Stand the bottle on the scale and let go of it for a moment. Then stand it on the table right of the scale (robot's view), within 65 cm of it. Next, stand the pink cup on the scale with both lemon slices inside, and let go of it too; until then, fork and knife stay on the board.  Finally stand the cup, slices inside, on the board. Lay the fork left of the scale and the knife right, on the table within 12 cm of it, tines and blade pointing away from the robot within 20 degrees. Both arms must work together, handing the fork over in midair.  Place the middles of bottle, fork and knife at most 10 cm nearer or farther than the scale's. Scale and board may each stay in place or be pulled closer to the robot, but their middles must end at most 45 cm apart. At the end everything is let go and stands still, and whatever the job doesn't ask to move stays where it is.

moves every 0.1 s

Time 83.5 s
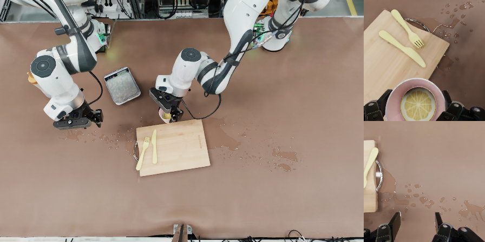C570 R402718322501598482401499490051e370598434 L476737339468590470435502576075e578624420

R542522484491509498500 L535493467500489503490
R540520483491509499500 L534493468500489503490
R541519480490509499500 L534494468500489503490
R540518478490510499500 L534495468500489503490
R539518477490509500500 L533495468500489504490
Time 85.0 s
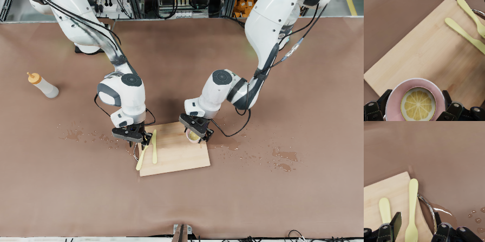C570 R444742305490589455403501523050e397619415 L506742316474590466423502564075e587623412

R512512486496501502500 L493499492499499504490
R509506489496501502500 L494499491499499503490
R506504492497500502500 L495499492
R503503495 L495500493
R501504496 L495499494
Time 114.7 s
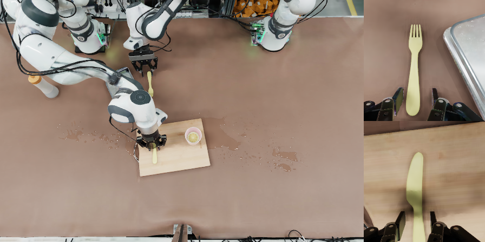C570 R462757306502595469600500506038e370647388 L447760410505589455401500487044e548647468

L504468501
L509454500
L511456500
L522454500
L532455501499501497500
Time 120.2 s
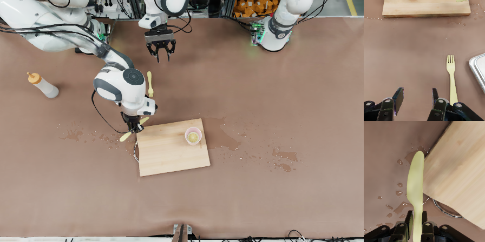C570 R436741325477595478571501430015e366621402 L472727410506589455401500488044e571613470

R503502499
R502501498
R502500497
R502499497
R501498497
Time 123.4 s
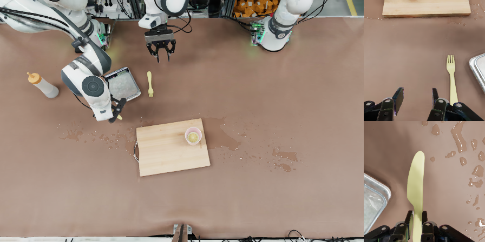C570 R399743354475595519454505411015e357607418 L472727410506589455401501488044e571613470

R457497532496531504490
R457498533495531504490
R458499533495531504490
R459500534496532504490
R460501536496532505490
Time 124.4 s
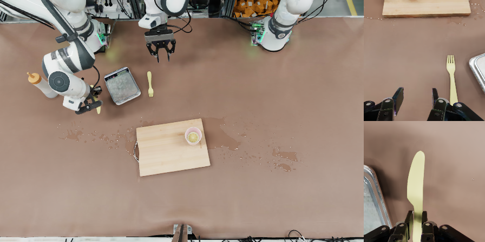C570 R383748375493594532407505463014e357599431 L472727410506589455401501488044e571613470

R478519537497526506490
R480521536497522505490
R483518528497517505490
R485514521497514504490
R488511513497511503490
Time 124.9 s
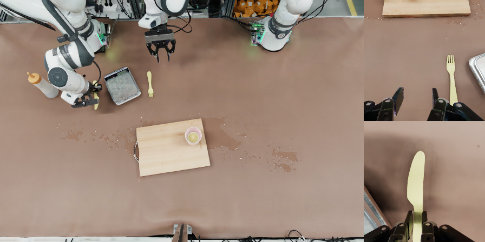C570 R380755384497595533402503481014e357599432 L472727410506589455401500488044e571613470

R489509508497508503490
R490509506498506503490
R492510506498505503490
R492512505498504503490
R492513505498504503490
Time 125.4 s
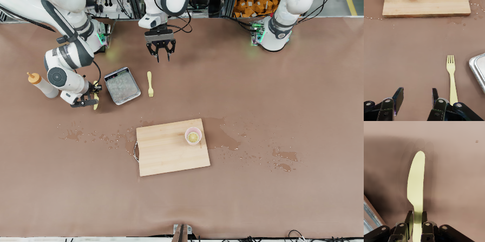C570 R379757385498595532401503484014e356599431 L472727410506589455401501488044e571613470

R492513505498503503490
R492511505498503503490
R492509504498503503490
R491506504498503503490
R491505503498503504490
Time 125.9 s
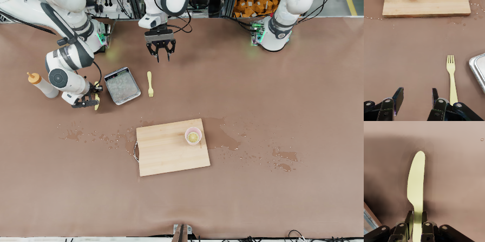C570 R380759385499595532401504485014e355600429 L472727410506589455401501488044e571613470

R491504503498503504490
R491503503498503504524
R493503504499502503524
R495502504499501502524
R496501503499501501514
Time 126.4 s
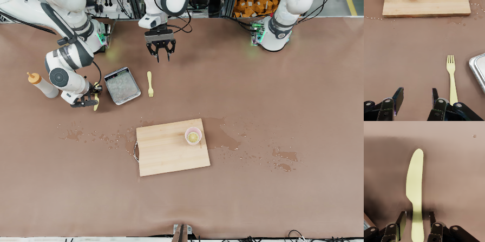C570 R378760386497595531401501487036e355601429 L472727410506589455401501488044e571613470

R498500502
hold
R498498500
R498498499
R498498499
R498498499
R498498499
R498498499
R498490499
R499482499
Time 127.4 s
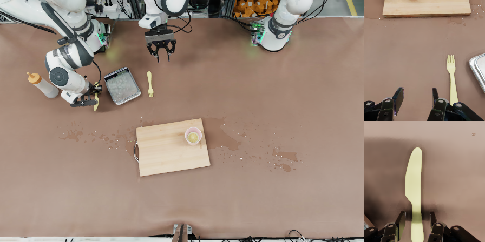C570 R377760386496595530401500488038e356600430 L473727410506589455401501487044e571613470

R499468499
R501455501
R500443495
R498435489
R500435479
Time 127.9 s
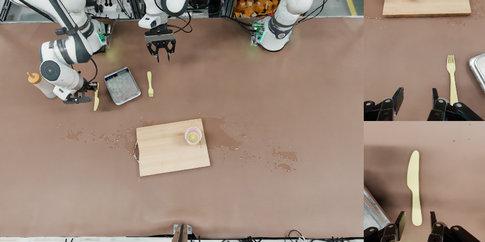C570 R376745383495595530401498489038e365595443 L473727410506589455401501487044e571613470

R503437472
R508448472502498497500
R512458475503499495500
R513474484503499493500
R513485492504499493500
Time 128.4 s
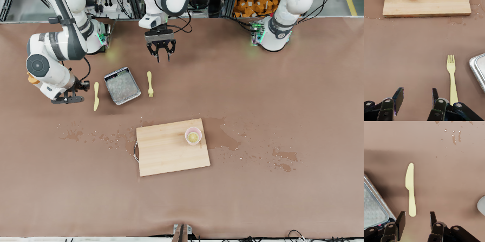C570 R375729374490596528401494488038e371593451 L473727410506589455401501487044e572613470

R511493498504499493500
R511496500504499493500
R511496500503499493500
R511496499503500493500
R509496498503500494500
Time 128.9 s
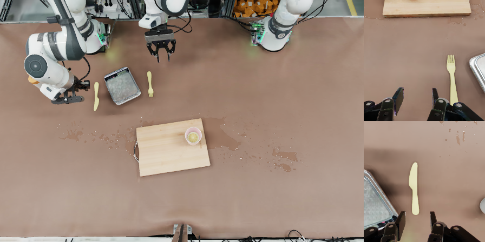C570 R376728374493595529401497487038e371593451 L473727410506589455401501487044e572613470

R505497498502500496500
R504499498501500497500
R503502499
R502503500
R501503500
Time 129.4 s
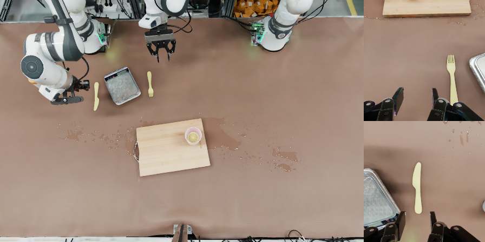C570 R377727374496595530401500487038e371593451 L473727410506589455401501487044e572613470

R501502500
hold
hold
hold
hold
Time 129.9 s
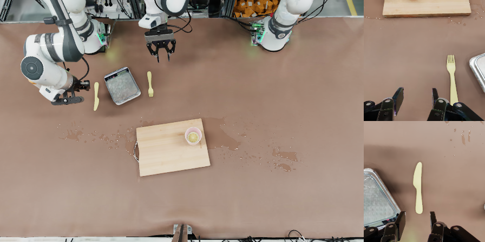C570 R378728374497595531401501487038e370593450 L473727410506589455401501488044e572613470

hold
hold
hold
hold
hold
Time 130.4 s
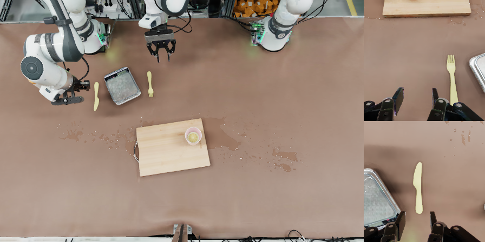C570 R378728374497595531401501487038e370593450 L473727410506589455401501488044e572613470

hold
hold
hold
hold
hold
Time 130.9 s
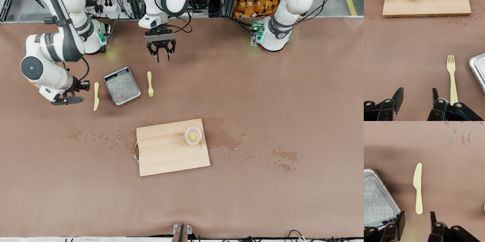C570 R378728373497595531401501487038e370593450 L473727410506589455401501488044e572613470

done
